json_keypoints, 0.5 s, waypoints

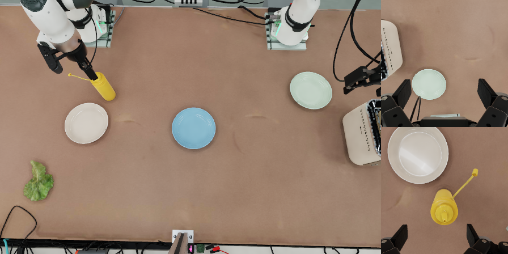R 362 -375 242, -1 0 -100, -83 -56 0, 88. L 552 498 455, 1 -2 -100, -6 -100 2, 88. Camera 861 29 1058, -32 -1 -95, -2 100 0
{"right": {"points": [363.0, -375.1, 361.6, 406.8, -344.6, 241.3, 317.4, -405.0, 241.8]}, "left": {"points": [551.2, 500.3, 575.1, 548.4, 443.9, 456.2, 555.3, 552.0, 454.1]}}

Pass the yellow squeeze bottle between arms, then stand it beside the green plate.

{"right": {"points": [352.8, -381.1, 285.7, 397.4, -350.6, 165.7, 308.1, -411.1, 165.6]}}
